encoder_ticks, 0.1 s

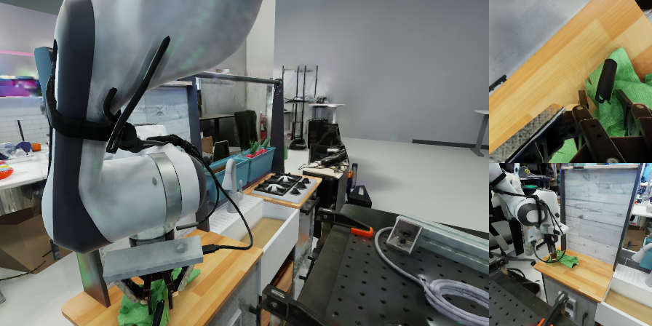R joints 42 65 -26 -99 53 150 19, 583 142 159, -1 0 -100, 62 79 0, 29. Camera 243 366 549, 53 -81 -27, -84 -55 0
2521,2791,1754,927,2652,3759,2268,29

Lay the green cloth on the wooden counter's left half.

2521,2799,1758,935,2658,3762,2281,0
